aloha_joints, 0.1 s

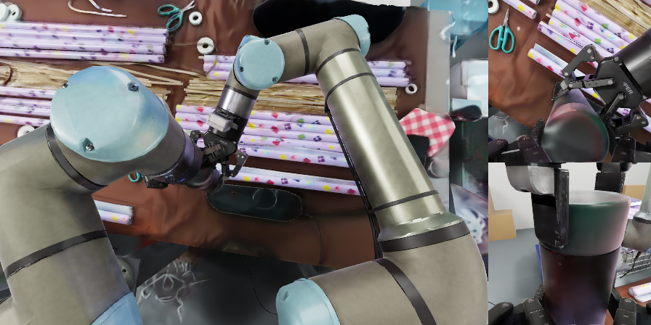R joints 111 -54 65 -39 -52 19, 352 73 262, -87 32 -37, 35 94 0, 65. L joints 34 -94 91 -87 -92 93, 359 72 350, -3 -1 -100, 52 -85 -1, 67. Camera 317 -54 838, 14 7 -99, 11 -99 -5
[0.590, -1.638, 1.593, -1.519, -1.605, 1.629, 0.77, 1.945, -0.939, 1.129, -0.684, -0.913, 0.333, 0.75]

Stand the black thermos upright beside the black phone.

[0.590, -1.638, 1.593, -1.519, -1.606, 1.629, 0.37, 1.945, -0.939, 1.129, -0.684, -0.913, 0.333, 0.30]
